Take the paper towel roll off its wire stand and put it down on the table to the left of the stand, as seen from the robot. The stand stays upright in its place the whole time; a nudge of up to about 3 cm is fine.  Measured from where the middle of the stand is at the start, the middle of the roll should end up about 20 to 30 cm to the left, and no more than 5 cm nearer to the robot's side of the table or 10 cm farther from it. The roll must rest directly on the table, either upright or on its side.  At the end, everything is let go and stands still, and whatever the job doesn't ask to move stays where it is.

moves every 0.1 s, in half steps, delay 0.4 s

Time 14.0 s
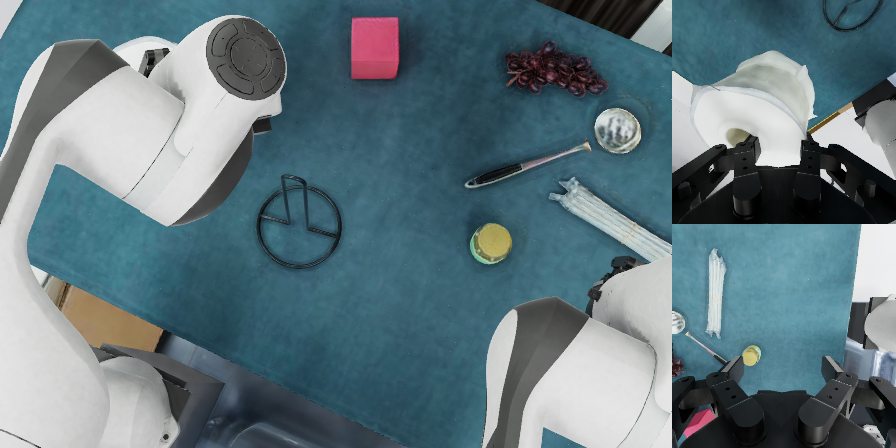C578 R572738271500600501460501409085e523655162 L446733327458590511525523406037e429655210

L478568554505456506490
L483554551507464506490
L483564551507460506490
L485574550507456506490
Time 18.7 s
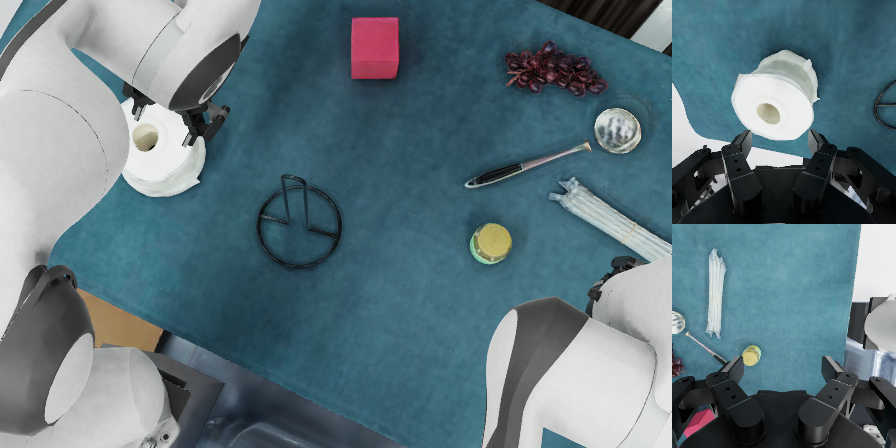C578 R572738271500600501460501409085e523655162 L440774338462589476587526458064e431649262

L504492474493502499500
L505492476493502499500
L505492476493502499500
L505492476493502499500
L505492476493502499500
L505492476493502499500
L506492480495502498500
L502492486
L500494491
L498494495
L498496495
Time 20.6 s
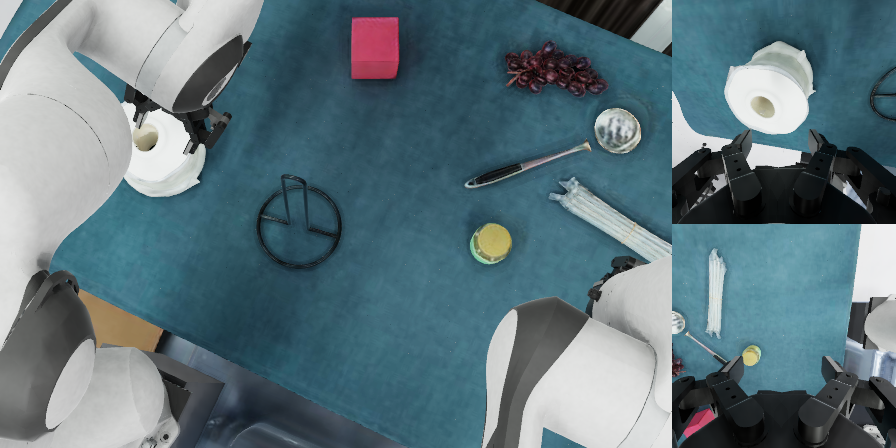C578 R572738271500600501460501409085e523655162 L441774335462589473587524456064e432649261

L498498496
L498498496
L499496498
L499496498
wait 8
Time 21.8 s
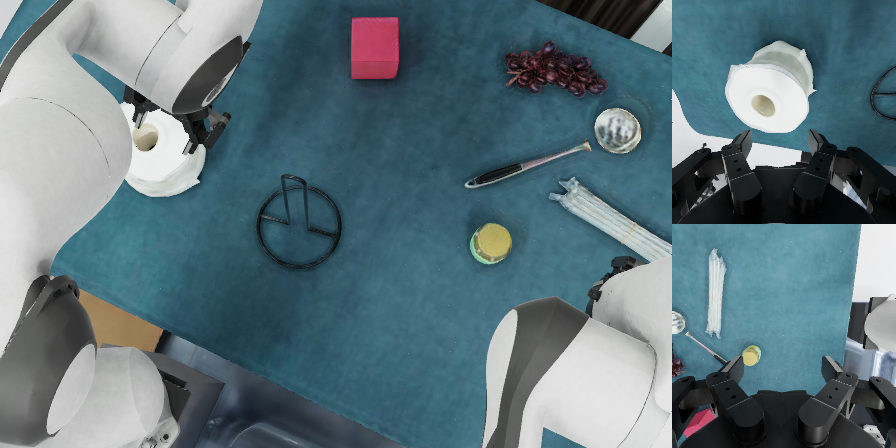C578 R572738271500600501460501409085e523655162 L441774335462589474587524456064e432648260

hold
hold
hold
hold
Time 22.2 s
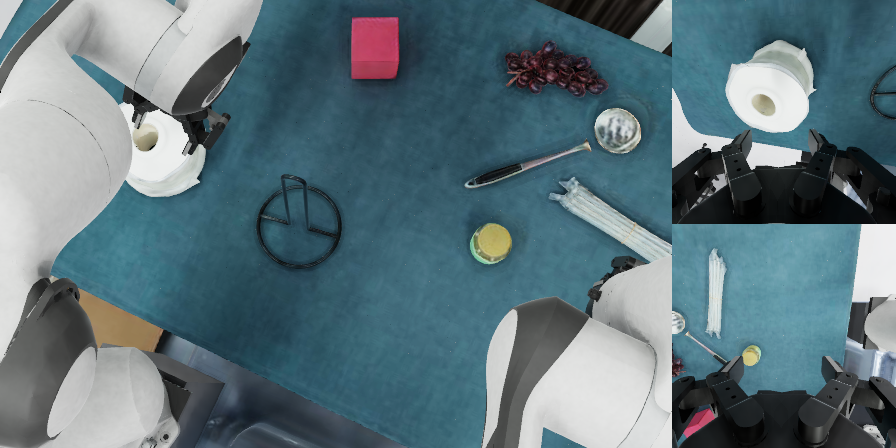C578 R572738271500600501460501409085e523655162 L441773335462589474587524456064e432648260

hold
hold
hold
hold
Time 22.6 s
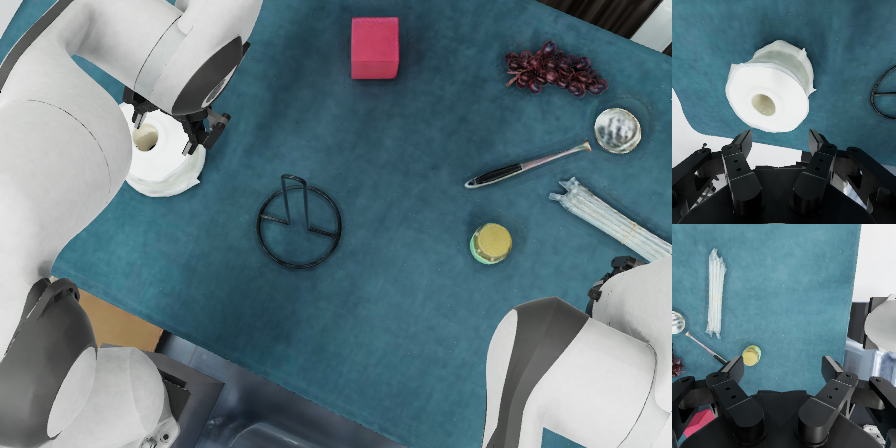C578 R572738271500600501460501409085e523655162 L441773335462589474587524456064e432648260

hold
hold
hold
hold
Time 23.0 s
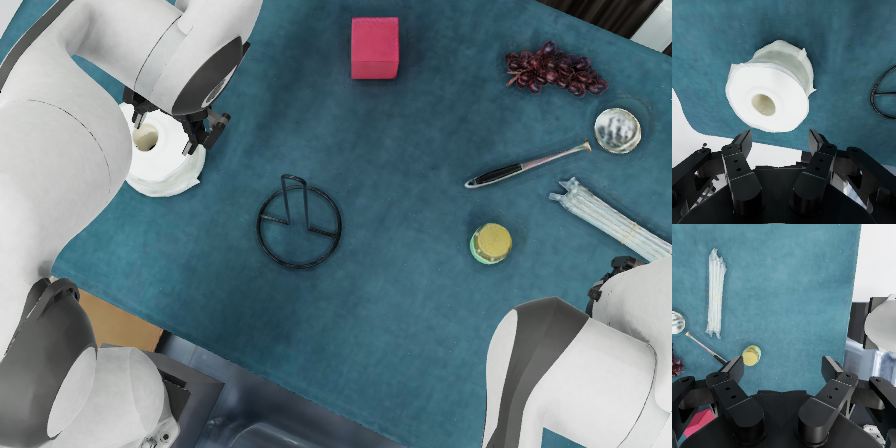C578 R572738271500600501460501409085e523655162 L441773335462589474587524456064e432648260

done
